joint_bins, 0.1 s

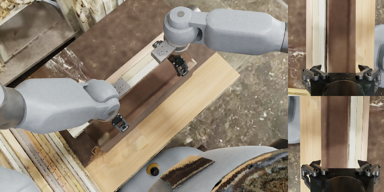R joints -30 43 -34 98 -28 -33 -73, 393 -216 211, 4 5 -100, 98 18 5, 101. L joints -28 -81 116 -100 -101 30 -10, 343 36 207, 4 -6 -100, -98 -18 -3, 102. Camera 113 60 1246, 22 -14 -97, -54 -84 0

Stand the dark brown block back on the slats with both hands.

126 130 127 124 128 130 131 255 132 127 129 132 130 126 128 255
